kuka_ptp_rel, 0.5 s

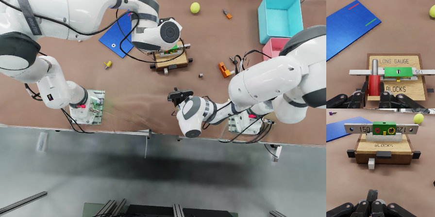R joints 99 10 3 -141 -73 123 146, 74 -53 119, 77 20 -61, 25 -97 0, 1. L joints -61 1 -8 -125 31 125 -102, 281 44 243, 46 12 -88, 24 -97 -1, 19. Camera -246 9 1035, 22 1 -98, 6 -100 0

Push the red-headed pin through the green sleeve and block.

R: GRIP(0.0)
L: PTP_REL {A1 -1.35, A2 6.68, A3 -0.70, A4 1.39, A5 3.19, A6 3.38, A7 -5.22}
L: GRIP(0.3)
